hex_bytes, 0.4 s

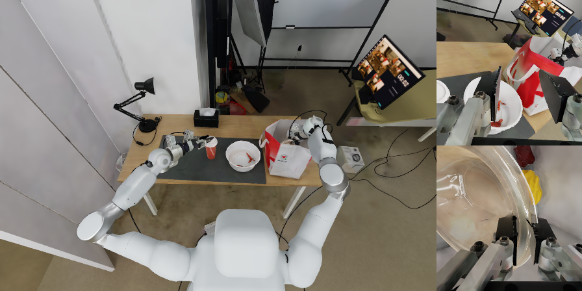R 495 1011 845, -4 92 40, 34 -36 87, 13. L -46 784 692, 75 23 62, 65 -42 -63, 40. Camera 1179, 0 78 63, 100 0 0

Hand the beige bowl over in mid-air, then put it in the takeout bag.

7FA7EE82C8177E67EEE8B8008008008008008009A8
